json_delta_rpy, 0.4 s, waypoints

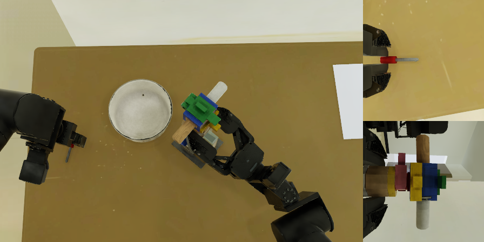R 417 -78 199, 68 69 26, 71 -70 1, 47. L 448 240 18, 8 -3 -100, 35 94 0, 12. Camera 154 -16 1156, 27 -3 -96, -10 -100 0

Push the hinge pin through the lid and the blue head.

{"right": {"position": {"x": -0.3, "y": 0.0, "z": 0.0}, "grip": 0.02}, "left": {"position": {"x": -1.6, "y": -0.6, "z": 11.2}, "rotation": {"roll": 0.0, "pitch": 0.1, "yaw": 0.0}, "grip": 0.00}}
